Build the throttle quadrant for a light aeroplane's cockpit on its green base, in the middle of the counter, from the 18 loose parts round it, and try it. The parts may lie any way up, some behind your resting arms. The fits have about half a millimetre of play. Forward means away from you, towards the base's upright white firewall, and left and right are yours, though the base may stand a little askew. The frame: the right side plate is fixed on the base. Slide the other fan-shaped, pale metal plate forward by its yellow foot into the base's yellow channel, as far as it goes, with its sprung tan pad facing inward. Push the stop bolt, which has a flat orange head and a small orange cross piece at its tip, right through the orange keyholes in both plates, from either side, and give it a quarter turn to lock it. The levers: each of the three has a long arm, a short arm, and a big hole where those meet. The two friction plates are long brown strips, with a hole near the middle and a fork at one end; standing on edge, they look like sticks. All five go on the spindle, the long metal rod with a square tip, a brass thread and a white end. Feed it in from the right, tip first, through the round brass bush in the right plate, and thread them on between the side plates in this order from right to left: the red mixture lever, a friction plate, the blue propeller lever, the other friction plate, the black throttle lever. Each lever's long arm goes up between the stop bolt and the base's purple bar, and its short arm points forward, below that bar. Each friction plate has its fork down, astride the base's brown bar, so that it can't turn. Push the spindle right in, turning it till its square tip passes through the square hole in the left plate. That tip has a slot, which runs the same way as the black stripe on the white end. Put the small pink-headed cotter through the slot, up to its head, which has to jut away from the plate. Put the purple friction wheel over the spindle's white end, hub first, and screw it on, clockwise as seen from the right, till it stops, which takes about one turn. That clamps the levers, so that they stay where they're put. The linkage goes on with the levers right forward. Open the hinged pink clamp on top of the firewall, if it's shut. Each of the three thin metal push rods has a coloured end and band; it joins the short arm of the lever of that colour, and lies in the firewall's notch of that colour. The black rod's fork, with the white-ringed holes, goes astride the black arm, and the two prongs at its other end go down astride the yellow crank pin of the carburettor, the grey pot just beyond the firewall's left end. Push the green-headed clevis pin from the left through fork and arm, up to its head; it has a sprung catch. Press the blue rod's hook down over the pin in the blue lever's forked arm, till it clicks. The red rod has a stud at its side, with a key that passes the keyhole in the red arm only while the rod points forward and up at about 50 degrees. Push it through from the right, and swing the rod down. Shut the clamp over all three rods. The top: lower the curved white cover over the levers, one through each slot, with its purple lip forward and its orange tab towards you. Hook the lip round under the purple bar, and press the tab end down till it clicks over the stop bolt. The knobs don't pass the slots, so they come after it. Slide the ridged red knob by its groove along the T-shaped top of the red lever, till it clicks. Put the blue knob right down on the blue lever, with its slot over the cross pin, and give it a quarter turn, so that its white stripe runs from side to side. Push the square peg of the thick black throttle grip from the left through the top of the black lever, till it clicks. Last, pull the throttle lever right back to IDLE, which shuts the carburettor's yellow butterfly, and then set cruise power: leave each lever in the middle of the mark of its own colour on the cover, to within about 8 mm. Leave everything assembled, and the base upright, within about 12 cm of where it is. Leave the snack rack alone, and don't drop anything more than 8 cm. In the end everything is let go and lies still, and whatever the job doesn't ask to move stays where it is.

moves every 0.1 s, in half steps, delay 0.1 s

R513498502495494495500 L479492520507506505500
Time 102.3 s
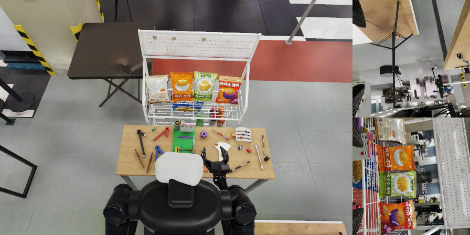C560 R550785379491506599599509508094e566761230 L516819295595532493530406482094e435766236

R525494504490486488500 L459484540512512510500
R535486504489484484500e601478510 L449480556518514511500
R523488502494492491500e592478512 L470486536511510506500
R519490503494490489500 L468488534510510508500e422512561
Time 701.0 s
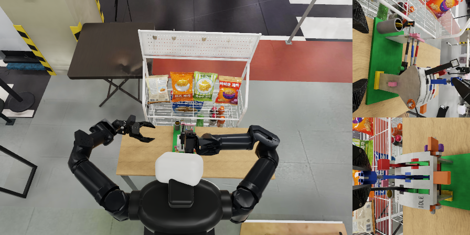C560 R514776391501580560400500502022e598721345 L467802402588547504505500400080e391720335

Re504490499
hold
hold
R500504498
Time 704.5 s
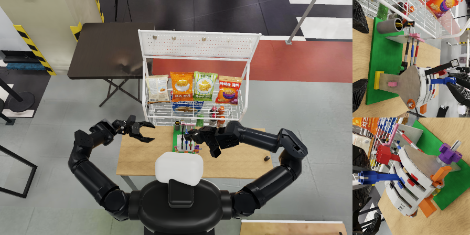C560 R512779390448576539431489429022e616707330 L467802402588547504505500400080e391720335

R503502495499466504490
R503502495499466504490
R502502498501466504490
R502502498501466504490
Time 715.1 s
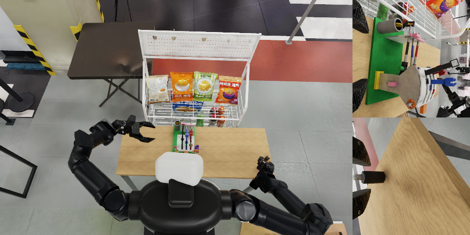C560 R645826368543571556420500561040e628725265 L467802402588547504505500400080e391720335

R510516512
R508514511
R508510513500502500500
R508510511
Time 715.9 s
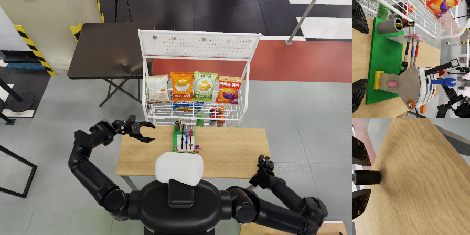C560 R648831372544571555422500563040e629728271 L467802402588547504505500400080e391720335

R502504502
hold
R500500502500502500460
R500500502500502500460
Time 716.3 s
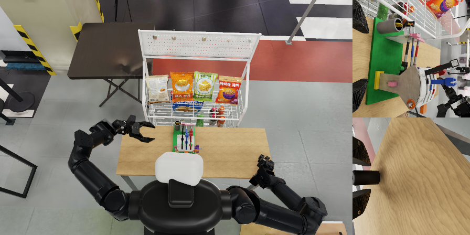C560 R649831372545571555422500563032e629729272 L467802402588547504505500400080e391720335

R500500500500500500469
R500502498500500500478
R500502500500500500477
R500502500500500500477
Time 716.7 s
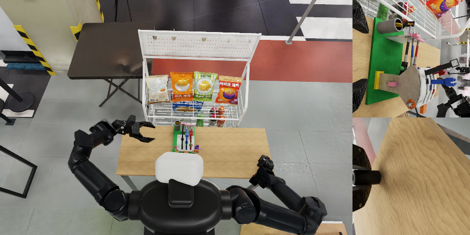C560 R649831372545571555423500563023e629729272 L467802402588547504505500400080e391720335

hold
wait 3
R500470498
R500438498
R477416510501498504490
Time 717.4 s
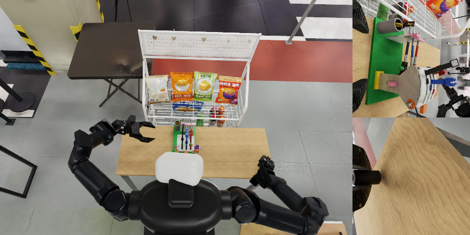C560 R649828371545571554423500564023e629727270 L467802402588547504505500400080e391720335

R459416510499500508490
R437412514499502514490
R422410518499504516490
R417408522501502516490
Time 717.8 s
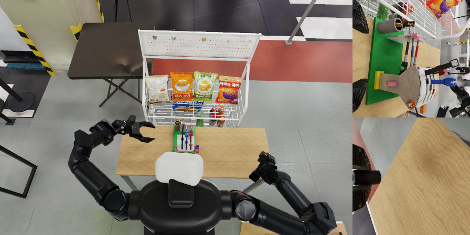C560 R640812372541576551425496566023e629723264 L467802402588547504505500400080e391720335

R414412518499502518490
R412416520497504519490
R409420523497504519490
R418436521497504517490
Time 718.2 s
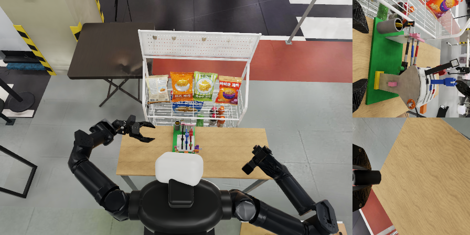C560 R623796374531583546429488570023e629722265 L467802402588547504505500400080e391720335

R430452519498506513490
R434460516496506513490
R455476510498502509490
R457478512498504509490
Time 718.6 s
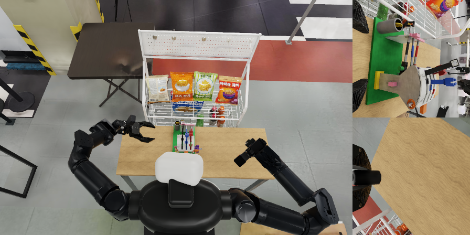C560 R609787377525587542434483573023e631720274 L467802402588547504505500400080e391720335

R439478509492506514490
R430470515494506513490
R455480510497504507490
R453482509496504509490
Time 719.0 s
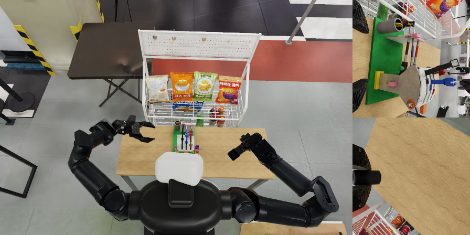C560 R598783379519591537440481578023e632715284 L467802402588547504505500400080e391720335

R438480507492508514490
R432470515494506513490
R455482508496504509490
R454480513496504509490
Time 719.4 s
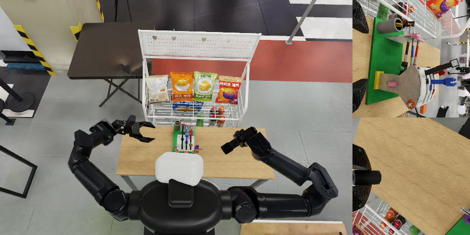C560 R587780380513594531446480582023e632708294 L467802402588547504505500400080e391720335

R437476512494506513490
R434468518496508513490
R455478510498504509490
R455478512498504509490
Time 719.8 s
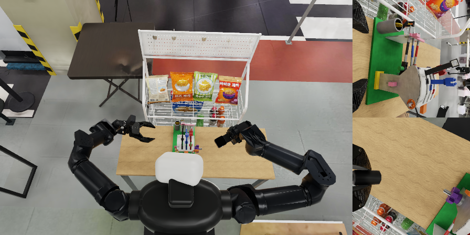C560 R576776382506596526452480585023e629700304 L467802402588547504505500400080e391720335

R439478511492508514490
R432472517495508515490
R458480514498506509490
R455480512498504509490e481472530
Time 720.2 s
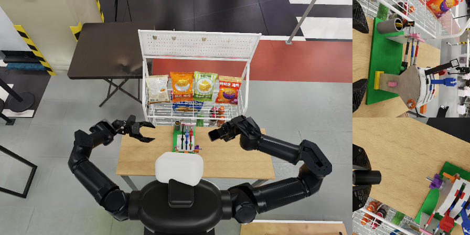C560 R564771384498598521459480589023e625693314 L467802402588547504505500400080e391720335

R437478512497506515490
R432470519499506514490
R455482512498504511490
R455484512500502510490
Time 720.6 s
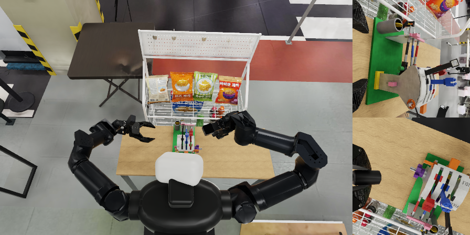C560 R553768385490598518465479591023e621689320 L467802402588547504505500400080e391720335

R439482513501504514490
R428476517501504518490
R453484511502502512490
R455484512504502511490
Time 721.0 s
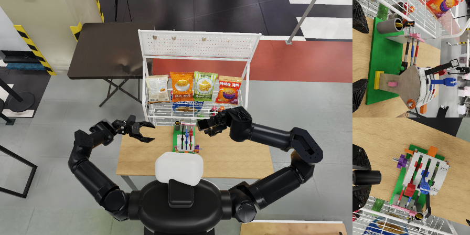C560 R542764388480596519470476592023e617688325 L467802402588547504505500400080e391720335

R437482512503502516490
R428478515505502517490
R453486511504502511490
R453486509504500511490
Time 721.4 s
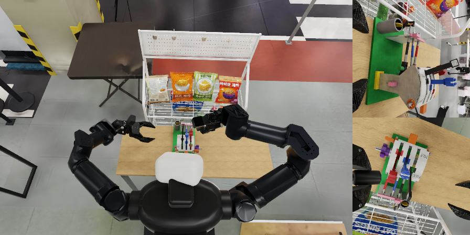C560 R530761390471593522475471592023e614688329 L467802402588547504505500400080e391720335

R437484514505500515490
R427480513506500519490
R453486509505502513490
R453488509504502511490e484496515
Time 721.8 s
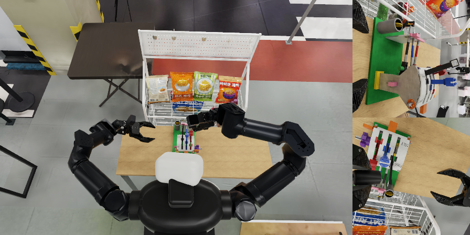C560 R519758393461589525479465591023e612689332 L467802402588547504505500400080e391720335

R437484512505502515490
R430480515506500519490
R455488508504500511490
R455506508503502514490
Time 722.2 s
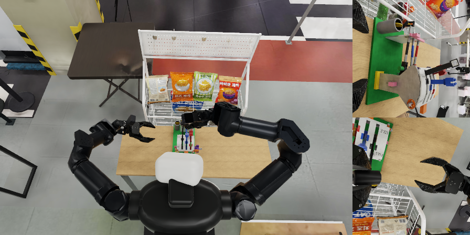C560 R507756395452583528485460590023e608690336 L467802402588547504505500400080e391720335

R437514514502502522490
R445518508499502518490
R457532510499502516490
R457546512497504519490
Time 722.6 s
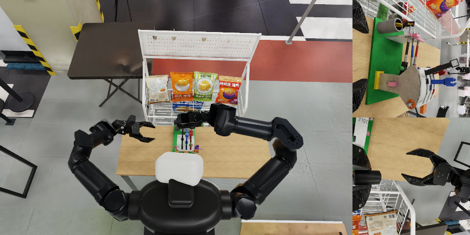C560 R496759398441575531493457590023e606696339 L467802402588547504505500400080e391720335

R465560510495504519490
R473556507495502517490
R483552507494504513490
R487542506496504511490
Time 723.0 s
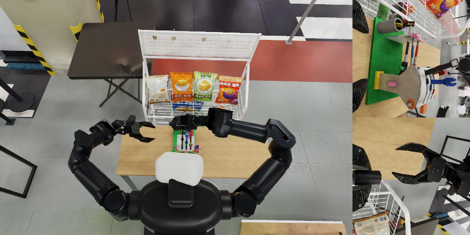C560 R491769401434568531500459591023e606704341 L467802402588547504505500400080e391720335

R488534502498502509490
R492520501
R502508500
R510500500
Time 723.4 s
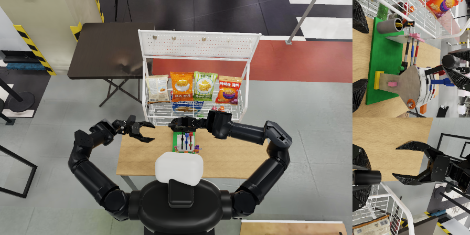C560 R490775402432566531504460592023e606709341 L467802402588547504505500400080e391720335

R514504497500500502490
R511502494
R511502494
R509502496
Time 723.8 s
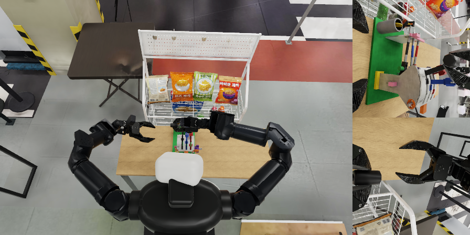C560 R493775402431565532504460592023e608709339 L467802402588547504505500400080e391720335

R507502495
R503500493
R499500496
R495498497
